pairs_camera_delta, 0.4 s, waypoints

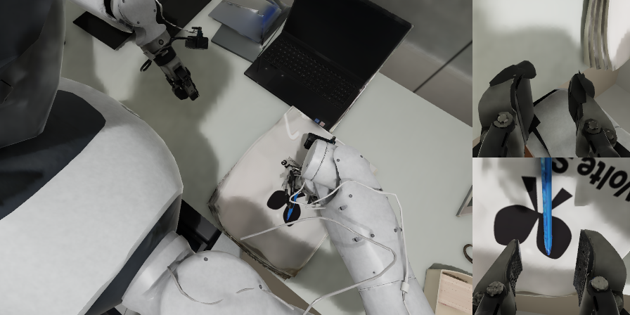R 176 89 734, 0 27 96, 93 36 -10, 43. L -127 -176 770, 43 63 65, 59 34 -73, 25. Camera 843, 0 -31 -95

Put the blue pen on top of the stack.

R: position x=+31 y=+7 z=-48 rotation rx=+10.3 ry=+4.6 rz=-0.8 grip=+2 | L: position x=+0 y=+0 z=+0 grip=+1
